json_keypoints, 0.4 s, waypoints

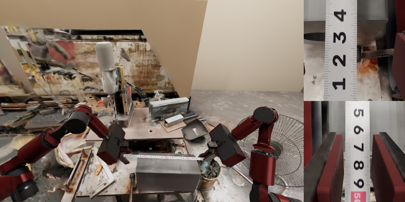R 460 -255 254, 2 50 -86, 100 -5 0, 15. L 475 108 235, -2 -50 -87, -100 4 0, 47. Base. Camera 87 0 781, 85 -1 -52, 0 -100 1
{"right": {"points": [457.3, -314.8, 358.0, 442.7, -253.7, 254.3, 477.5, -255.4, 254.2]}, "left": {"points": [478.1, 167.3, 339.3, 441.5, 109.3, 235.2, 508.8, 106.3, 235.0]}, "base": [0.0, 0.0, 0.000]}

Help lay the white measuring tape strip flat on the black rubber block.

{"right": {"points": [457.3, -314.7, 357.9, 444.5, -253.6, 254.2, 475.8, -255.1, 254.2]}, "left": {"points": [480.2, 167.7, 338.3, 450.1, 109.5, 234.2, 504.4, 107.0, 234.0]}, "base": [-0.1, -0.1, 0.000]}
